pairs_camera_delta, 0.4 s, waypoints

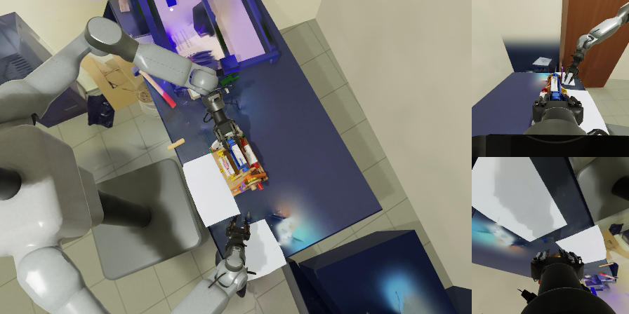R 21 246 1270, 13 -42 90, -98 -19 5, 34. L -5 -27 1215, 40 87 28, -88 45 -13, 40. Camera 1344, 0 -25 -97

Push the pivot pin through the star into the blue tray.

R: position x=+34 y=+39 z=-1 rotation rx=-3.4 ry=-4.5 rz=-9.5 grip=+1 | L: position x=+0 y=+0 z=+0 rotation rx=+0.1 ry=+0.1 rz=+0.0 grip=-40
